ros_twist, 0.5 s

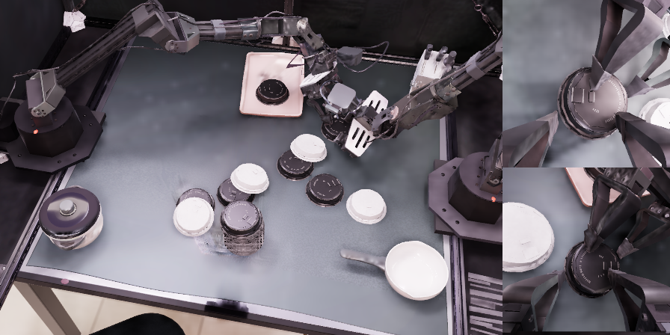R 142 -176 23, 43 49 -76, 90 -32 31, 54. L 187 -150 22, -44 -47 -76, -90 30 33, 53. Camera -718 -121 982, 59 11 -80, 18 -98 0

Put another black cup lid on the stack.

right_twist: {linear: {x: 0.019, y: -0.002, z: 0.006}, angular: {x: 0.02, y: -0.01, z: -0.03}}
right_gripper: {position: 0.054}
left_twist: {linear: {x: -0.032, y: -0.008, z: 0.006}, angular: {x: -0.01, y: 0.01, z: -0.04}}
left_gripper: {position: 0.054}
